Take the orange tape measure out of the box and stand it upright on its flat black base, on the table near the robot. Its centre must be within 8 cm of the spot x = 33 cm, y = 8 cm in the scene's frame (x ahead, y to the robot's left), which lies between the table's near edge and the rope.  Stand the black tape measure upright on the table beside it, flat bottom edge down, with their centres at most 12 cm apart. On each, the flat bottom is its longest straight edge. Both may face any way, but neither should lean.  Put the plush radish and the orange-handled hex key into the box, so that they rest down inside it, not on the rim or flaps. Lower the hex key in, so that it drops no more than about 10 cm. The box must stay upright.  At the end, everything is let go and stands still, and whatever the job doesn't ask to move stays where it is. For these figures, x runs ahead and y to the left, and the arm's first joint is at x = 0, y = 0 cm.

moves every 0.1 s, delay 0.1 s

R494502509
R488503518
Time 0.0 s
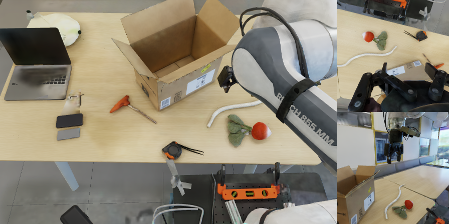C562 R551636340500600507402501479088e586566221

R477505535
R468507549500502500500
R461509560
R458510567499503500500
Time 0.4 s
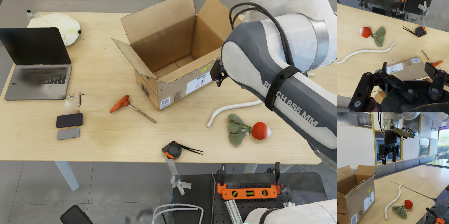C562 R543638350499600508402501479088e583563232

R458511571498503499500
R458510573498503499500
R457509574499503499500
R457509574499503500500
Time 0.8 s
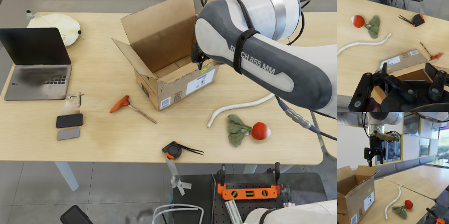C562 R533642366500600506402501481088e580560251

R456509574500503500500
R456509574500503500500
R456511572500503500500
R455514571499503500500
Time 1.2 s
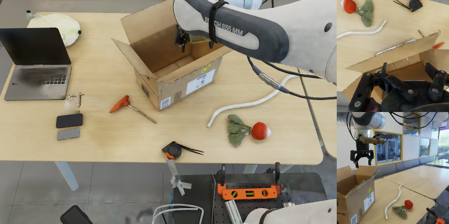C562 R520645388499600507402501482088e575565276

R455522566498504500500
R455528562498504500500
R458536555498504499500
R461540550498503499500
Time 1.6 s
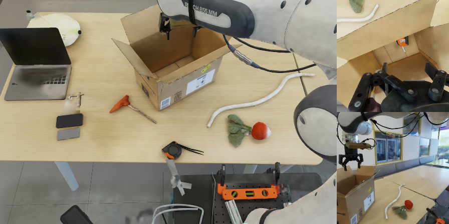C562 R508654405498600506401499484088e570575296

R468536541499503499500
R474530535499503499500
R484516524500503498500
R492505515500502498500
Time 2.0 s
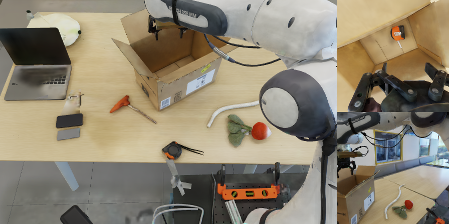C562 R500666415497600505401498486088e565585308

R498497508500502498500
R501493505501502498500
R502493503501502497500
R502495501500502497500
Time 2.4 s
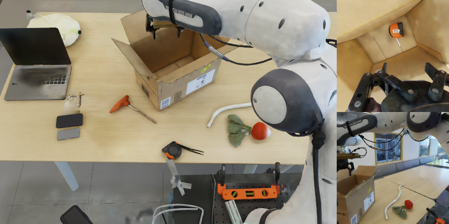C562 R499665417497600505401498487088e563588311

R501498500
hold
R501502502
R501502501
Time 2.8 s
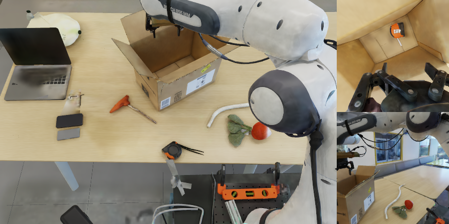C562 R499664417500600505401500488088e563589311

hold
hold
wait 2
R502506499499506500500
R504514499499512499500
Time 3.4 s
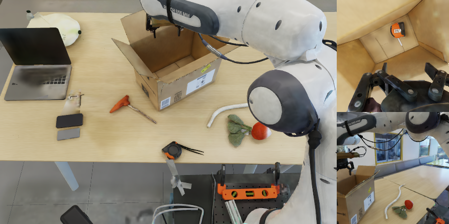C562 R499665417500600505401500489088e562590311

R506526499497522499500
R508536498496529498500
R508543497496534498500
R508545497495537499500
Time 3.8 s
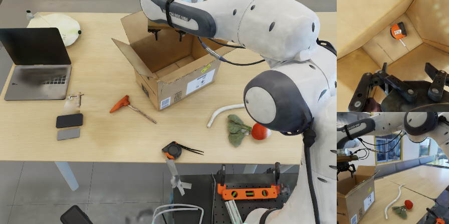C562 R502672417503600502401503511088e561592313

R508546497495538500500
R507545498495539501500
R508549500495540501500
R508553501496540501500
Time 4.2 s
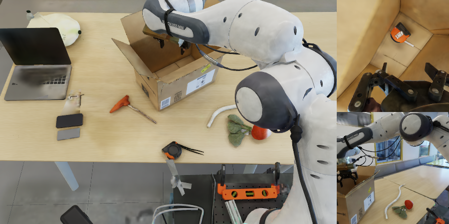C562 R506686416507600495413508548088e559597316

R508560505496536501500
R509565507496532501500
R510567510496523501500
R510567512497516502500
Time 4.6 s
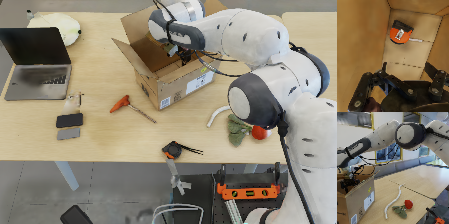C562 R512706416507599487437515577088e558606321

R510565514497511502500
R509564514497509503500
R507555514497507504500
R505547514498506504500
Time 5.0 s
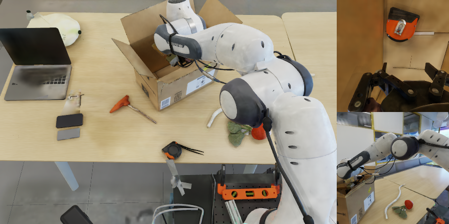C562 R517723418509598483444519581088e557616325

R501529512499504505500
R497515509500503505500
R495504507500503505500
R494499505500502505500
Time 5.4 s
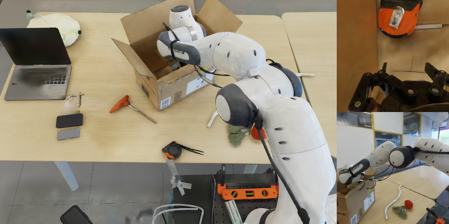C562 R519733420508598482446520582088e557625328

R495499503500502504500
R496501501499502504500
R498502500499502503500
R499502500
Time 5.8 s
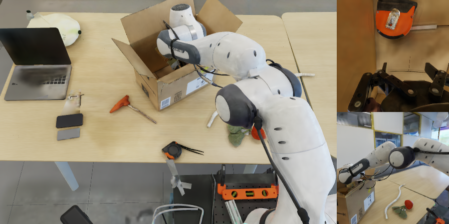C562 R517732421506598482447518583088e557626328

hold
hold
hold
hold
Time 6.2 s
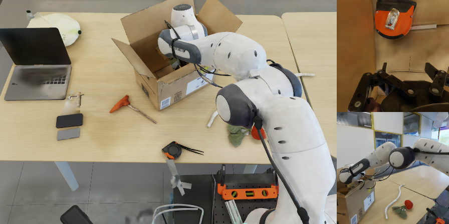C562 R518733421505598482448518583088e558626328

hold
R496504494500499499500
R493509489499499498500
R491513484498499496500
R491515480498499494500
R491514479498500493500
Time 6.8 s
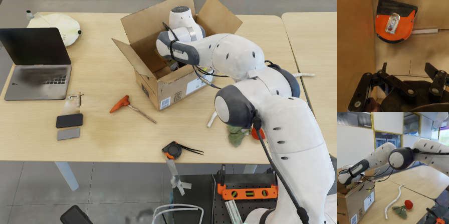C562 R515735418505598480446520582088e556627328

R493513479499500492500
R496509481499500492500
R499507482499500492500
R501504484500500492500
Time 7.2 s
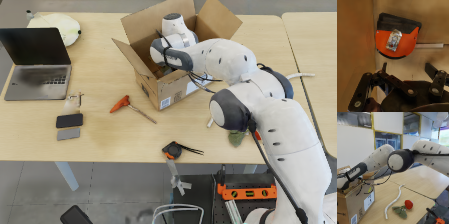C562 R509740413507597478446522581088e553629327

R503503484500500492500
R505502487500500492500
R506500489500501493500
R506499491500501494500
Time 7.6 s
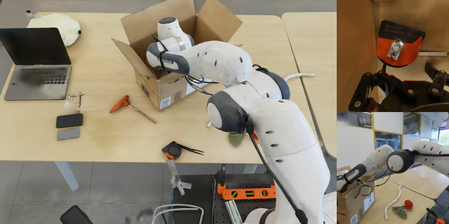C562 R508741411509597478447524581088e552629326

R505499492500501494500
R503499494499501497500
R500500497499501500500
R497500500499501504500
R494501503499502507500
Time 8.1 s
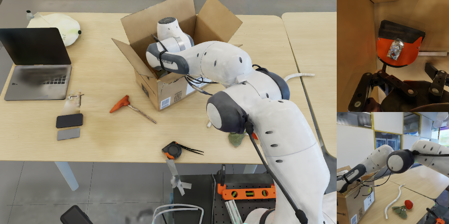C562 R508741411509597478448524582088e552629326

R491501507499502510500
R489502509499501511500
R488502510499501512500
R487503511499500512500
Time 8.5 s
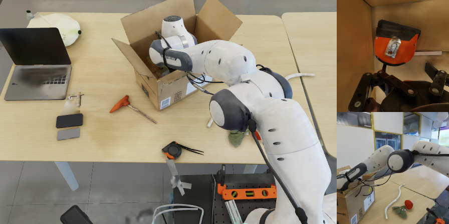C562 R506741412501597477448520583088e554630327

R486503511499500513500
R485503512500501513500
R488503509500501509500
R491502505500500506500
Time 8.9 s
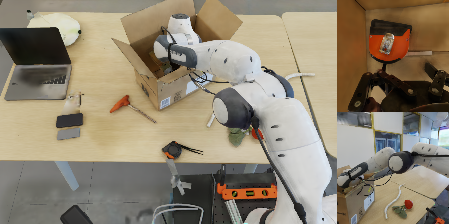C562 R504741415489596476447515583088e557633329

R493502502500499503500
R494501500
R495501499
R496500499
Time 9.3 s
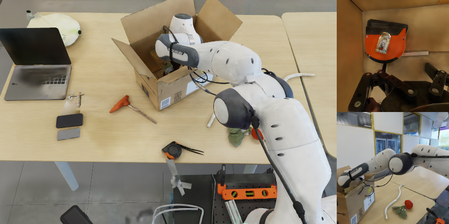C562 R502742416486596476446513583088e558635329

R497500499
hold
hold
hold
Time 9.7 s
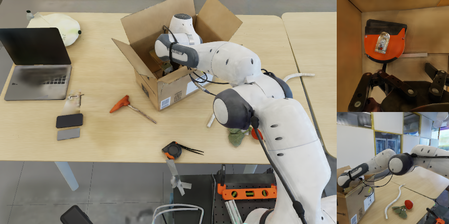C562 R502742417486596476446513583088e557635329

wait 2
R506498493499496496500
R511496488498492493500
R515494483498488489500
R519493480499486486500
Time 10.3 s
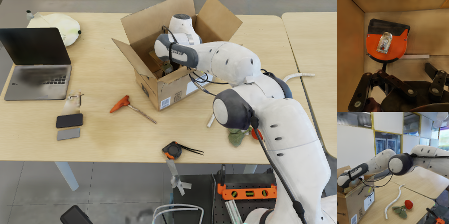C562 R502742414488596473442515580088e557635329

R516494480500489486500
R513495480501492487500
R510496480501495489500
R508497480501498490500
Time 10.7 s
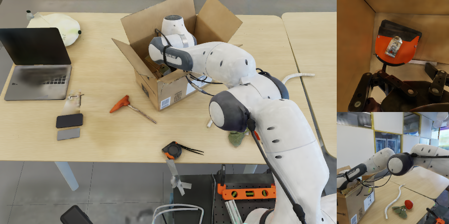C562 R502741410498596473436520574088e554633328

R509497483502499492500
R509498487502500493500
R510498493502501494500
R510499497502502495500
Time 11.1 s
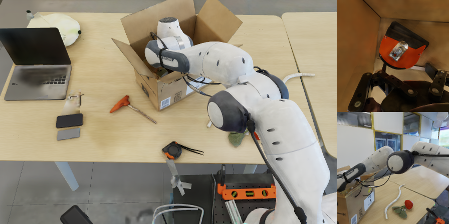C562 R501741407501596472435522573088e553631327

R508499502503504497500
R505500506503505500500
R503501510503507502500
R501501512503508504500
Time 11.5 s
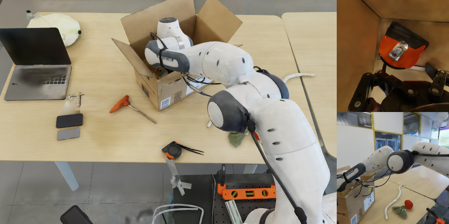C562 R500741407500596473436521574088e553631327

R499502514503509506500
R497502514502509506500
R495503514502508507500
R493503515502508507500
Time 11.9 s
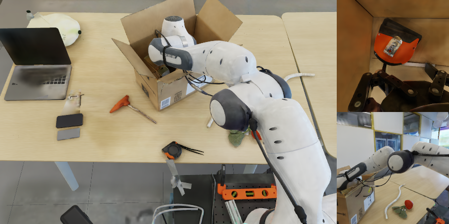C562 R500741411493596474439516578088e554631328

R494503513502507505500
R496502509502505503500
R497502507502504501500
R498501505501503501500
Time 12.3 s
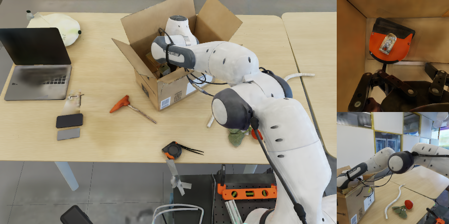C562 R499741413487596475442513580088e556633328

R499501504501503500500
R499501504
R500501503
R500501502
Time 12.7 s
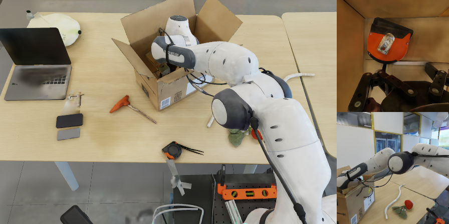C562 R498742414486596476443512581088e556633328

hold
hold
hold
hold
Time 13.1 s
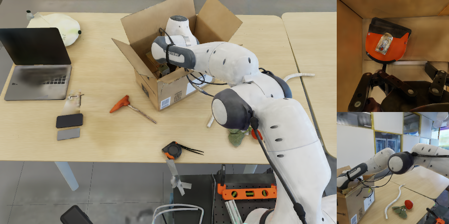C562 R498742414486596476444512582088e556633328

R506498495499498496500
R512497490498497492500
R516495484498496488500
R518494480497496486500
R516494477497497486500
R513495475498498488500
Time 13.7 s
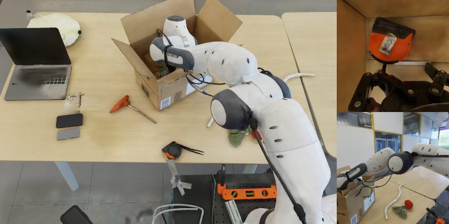C562 R499742412491596475444516581088e555633328

R510496475498499490500
R509496473498499492500
R509497478498499493500
R510497483499499494500
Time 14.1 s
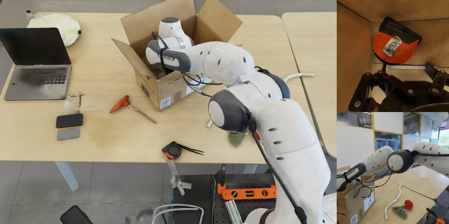C562 R499741408497596474445520581088e553630327

R510498489500499495500
R509498493501499496500
R506499498502499497500
R504500501503499498500
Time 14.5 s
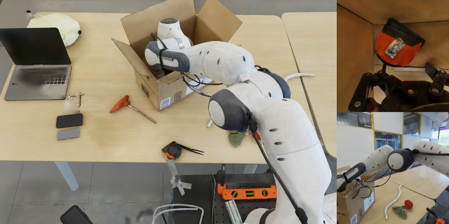C562 R498741407497596474445520581088e553629327

R501500505504500499500
R499501507505500500500
R498501508505500500500
R497502508505500500500
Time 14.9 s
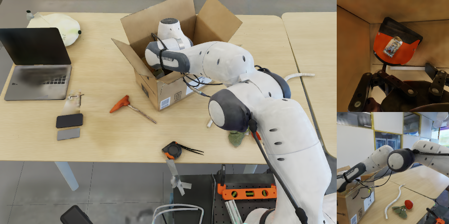C562 R497741409495597477446517582088e553629327

R496502509504500501500
R495503509504500501500
R496503507503500500500
R498502504
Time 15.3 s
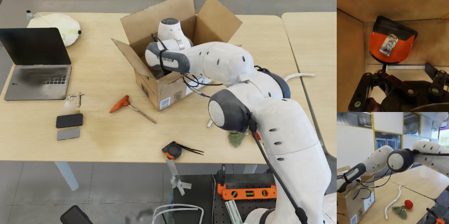C562 R496742412494598481446513583088e553629327

R499501502
hold
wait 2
R503495496497499500500
R507491491493498501500
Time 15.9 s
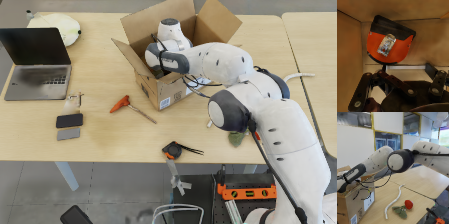C562 R496742412494598481446512583088e553630327

R512487486488497502500
R515484483485496504500
R514484483485497505500
R511486482486498505500
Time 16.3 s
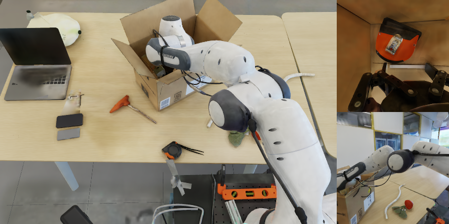C562 R498739409494596473446520582088e553630327

R504492483489502504495
R497496484491505503495
R492500484493508501500
R491501485494510500500
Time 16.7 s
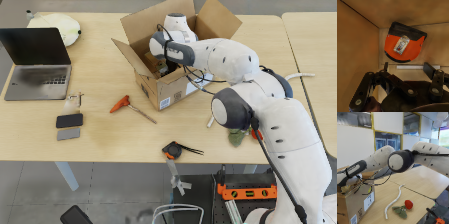C562 R498737405489593464449526582083e555631328

R491501485495511499500
R491501485495511499500
R489502484496512499500
R487503482496512499500
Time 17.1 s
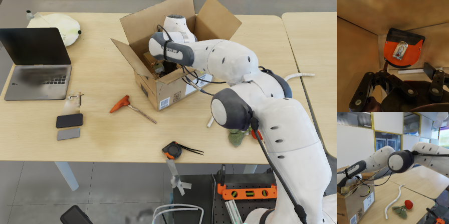C562 R496738403487592463458529586083e555631328

R489503483497509499500
R492503484497506500500
R494503486498503500500
R496503487
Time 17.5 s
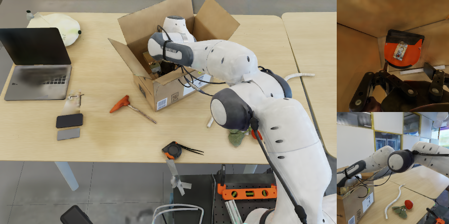C562 R494738402485591462464531588083e555631328

R496503488
R496503488
R496503488
R497503488
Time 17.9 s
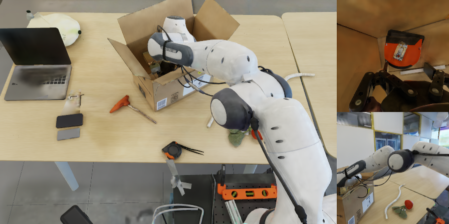C562 R494738402485591462465530589083e555630327

R498503489498501500460
R499504489498501500460
R499505490499501500460
R499509492499500500460
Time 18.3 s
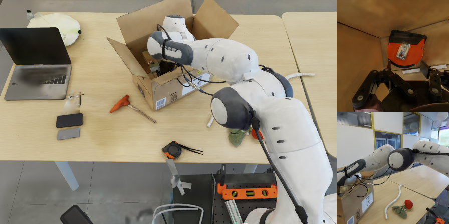C562 R494736401485591462465531588066e555629327

R499513493500500500460
R500513493499500500460
R500513493499500500460
R500513493
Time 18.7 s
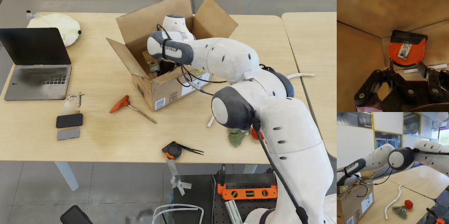C562 R493735401485591462466531589061e555628327

R500513493
R500513493
R500513493
R502511497502494501490
R504510501504487502490
R508508506507479503490
R511508511509472503490
R500500500500500500460
R500500500500500500460
